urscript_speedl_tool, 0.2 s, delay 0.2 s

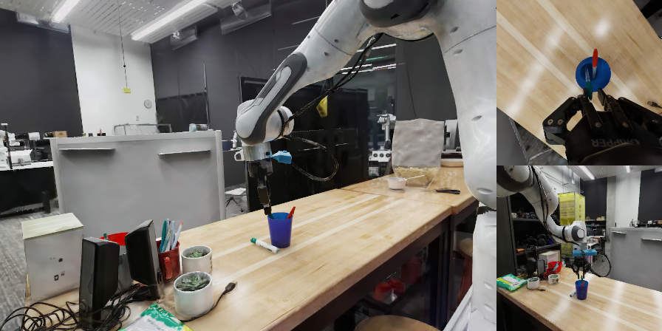R 53 241 825, 14 99 0, -11 2 -99, 29. Camera 358, 0 12 99, 100 4 0

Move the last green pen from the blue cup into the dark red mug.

speedl(in_tool([0.000, -0.002, 0.000, 0.00, 0.00, 0.00]), a=5)
rq_move(170)
